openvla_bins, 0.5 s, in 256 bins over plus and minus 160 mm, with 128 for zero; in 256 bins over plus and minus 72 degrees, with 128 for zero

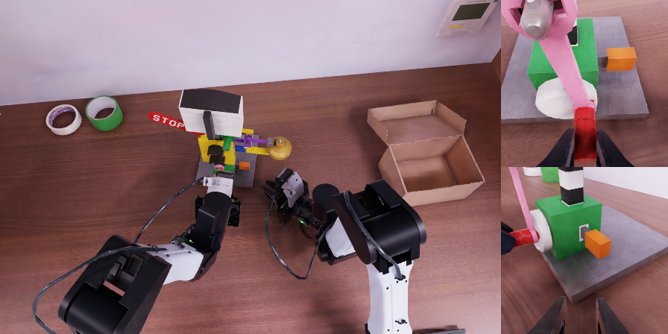R 43 50 956, -75 -43 51, 64 -69 35, 21. L -63 59 945, 14 -52 84, 99 14 -8, 14. Camera 919, -2 -47 -88

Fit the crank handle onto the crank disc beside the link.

128 128 128 128 128 128 56 119 145 148 122 123 128 29
